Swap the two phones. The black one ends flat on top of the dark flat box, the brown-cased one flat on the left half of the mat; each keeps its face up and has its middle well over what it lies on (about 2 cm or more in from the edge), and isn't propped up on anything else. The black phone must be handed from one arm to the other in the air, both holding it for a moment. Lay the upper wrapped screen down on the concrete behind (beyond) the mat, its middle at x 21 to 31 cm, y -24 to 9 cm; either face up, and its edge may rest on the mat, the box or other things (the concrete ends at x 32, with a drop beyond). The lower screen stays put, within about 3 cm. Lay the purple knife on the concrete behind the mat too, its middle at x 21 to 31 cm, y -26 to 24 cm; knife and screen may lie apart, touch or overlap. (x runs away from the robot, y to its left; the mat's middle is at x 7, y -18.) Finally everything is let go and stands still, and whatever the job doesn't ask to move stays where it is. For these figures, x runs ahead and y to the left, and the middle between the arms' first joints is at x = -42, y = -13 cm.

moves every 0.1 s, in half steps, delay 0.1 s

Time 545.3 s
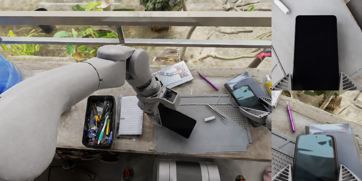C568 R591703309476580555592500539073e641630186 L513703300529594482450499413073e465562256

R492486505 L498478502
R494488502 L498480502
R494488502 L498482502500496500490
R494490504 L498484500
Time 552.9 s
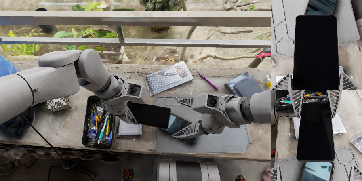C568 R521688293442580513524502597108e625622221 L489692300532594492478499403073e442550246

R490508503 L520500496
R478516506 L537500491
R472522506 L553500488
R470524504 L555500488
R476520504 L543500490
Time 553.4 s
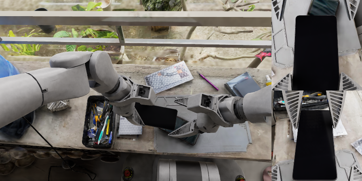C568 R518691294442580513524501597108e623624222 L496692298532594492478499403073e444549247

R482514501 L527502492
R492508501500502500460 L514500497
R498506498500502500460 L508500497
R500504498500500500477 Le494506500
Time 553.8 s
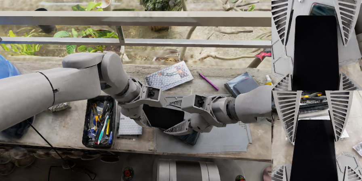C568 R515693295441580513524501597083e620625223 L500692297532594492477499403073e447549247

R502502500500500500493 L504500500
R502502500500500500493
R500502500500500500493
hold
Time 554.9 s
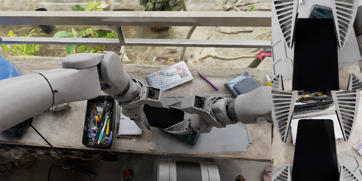C568 R515693295441580513524501597075e620625223 L501692297533594492477499403104e446549247

L496500502
hold
hold
R518500497 L486486503
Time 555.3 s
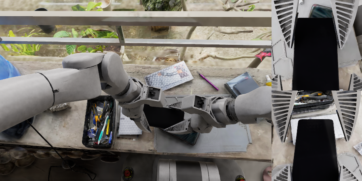C568 R515693295441580513524501597075e621625222 L501692297532594492478499403106e446549247

R533500491 L476472506
R553500490 L461460511
R563498489500502500490 L453452512
R568498499500510500490 L447452516
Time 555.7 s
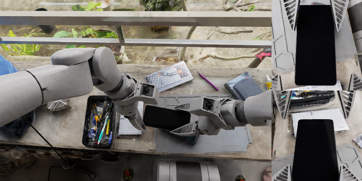C568 R522694293442580513524501597075e625624219 L496687297532594491477498403106e443547245

R568500503500514500490 L445452520
R569504511498518500490 L451460518
R569504514498522500490e525508462 L457466515e470498482
R570504516500522500490e521510460 L475482508e479502490
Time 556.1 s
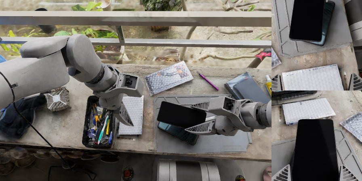C568 R533694294443580518531501595075e632623213 L487679300532594491478498403106e439544241

R567514507496522500490 L492492505
R567514509496522500490
R569510513498522500490
R569510513498522500490
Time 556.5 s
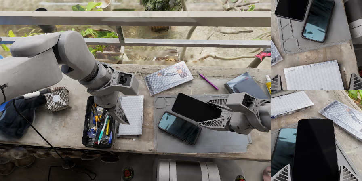C568 R548694299447580528548500588075e637624205 L484677300532594491478499403106e436544240

R569508513498524500490
R567506515498524500490
R567510513498522498490
R569510514498522500490
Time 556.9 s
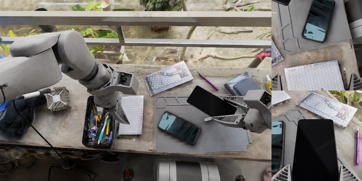C568 R562695303452580536561500579075e640623199 L484677301532594492478499403106e436544240

R569508514498522500490
R570506516500522500490e506506475
R566506517500522500490e504508476
R565518507496524500490
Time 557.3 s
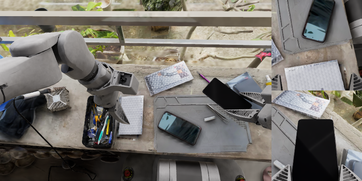C568 R574695308458580543571500570075e642623196 L484677301532594492478499403106e436544240

R565514507496524500490
R569510514498522500490
R567512513498522500490
R561516515500522502490
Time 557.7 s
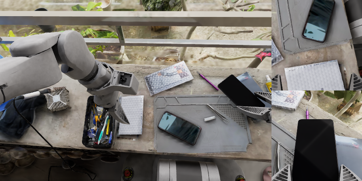C568 R587698310465580548581500558075e643623192 L484677301532594492478499403106e436544240

R555520516500520502490e493518487
R541526509498514500490e489522491
R524532502498510500490
R510528499
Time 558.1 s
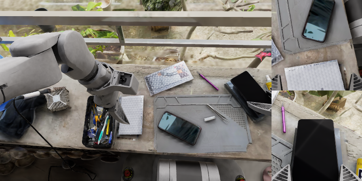C568 R599702313472580553589500546075e642626190 L484677301532594492478499403106e436544240

R502522504
R498514502
R496510498
R496502500500498502524
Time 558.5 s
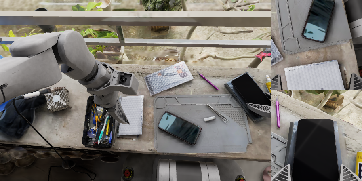C568 R600706314473580553590500544075e641628189 L484677301532594492478499403106e436544240

R496500500500498502524
R498498500500500500518
hold
hold
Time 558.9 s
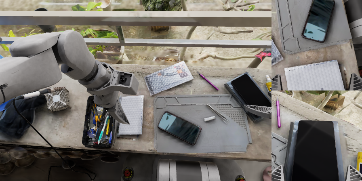C568 R600707314473580553589501545097e641628189 L484677301532594492478499403106e436544240

hold
hold
R500474498
R502448494
R513436487504500500500
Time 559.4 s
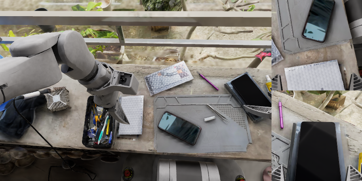C568 R599704313472580553589502545098e642627188 L484677301532594492478499403106e436544240

R517444481504500502500
R516460477e516484471
R515470481502500500500e508494475
R508486475
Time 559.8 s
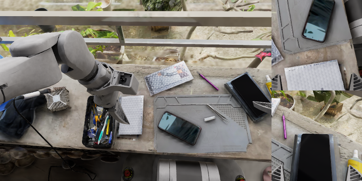C568 R602691311471578556589501545098e646621185 L484677301532594492478499403106e436544240

R508492475500500500500
R507488483
R507494487e497510484
R505492492e493518489
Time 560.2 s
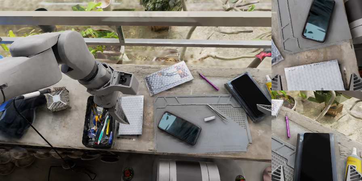C568 R603687308471577556589501545098e648620181 L484677301532594492478499403106e436544240

R501502486500500502500
R501500488
R503498490
R503494492e491516493
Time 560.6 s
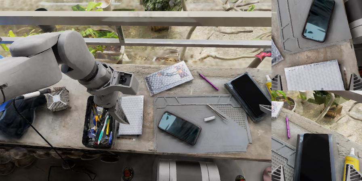C568 R603686307470577557589501545098e647621179 L484677301532594492478499403106e436544240

R504496496e490520497
R497510492
R500506496
hold
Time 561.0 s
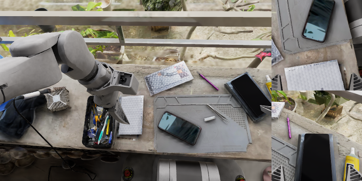C568 R603685306470577557589502545098e646623179 L484677301532594492478499403106e436544240

hold
hold
hold
hold
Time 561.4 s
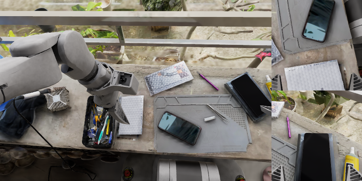C568 R604685306470577557589501545098e646623179 L484677301532594492478499403106e436544240

hold
hold
hold
hold
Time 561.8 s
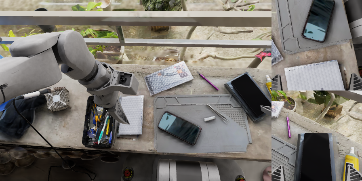C568 R604685306470577557589501545098e646623179 L484677301532594492478499403106e436544240

hold
hold
hold
hold
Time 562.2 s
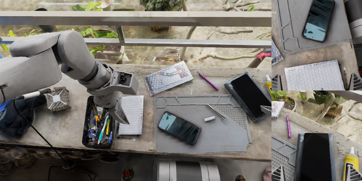C568 R604685306470577557589501545098e646623179 L484677301532594492478499403106e436544240

done
